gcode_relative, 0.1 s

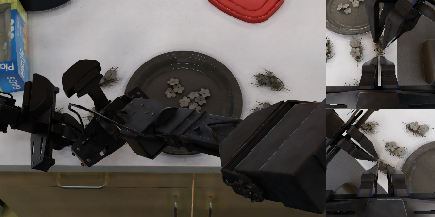R 390 149 40, 32 36 -88, 75 -66 0, 18. L 391 181 16, 6 -74 -67, -100 -8 0, 3. Camera -1 -1 852, 48 5 -88, 3 -100 -4

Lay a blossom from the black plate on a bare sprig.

T1 G91 G1 X0.0 Y0.0 Z0.0 A0.0 B0.0 C0.0 S28.6
T2 G91 G1 X0.0 Y0.0 Z0.0 A0.0 B0.0 C0.0 S0.0
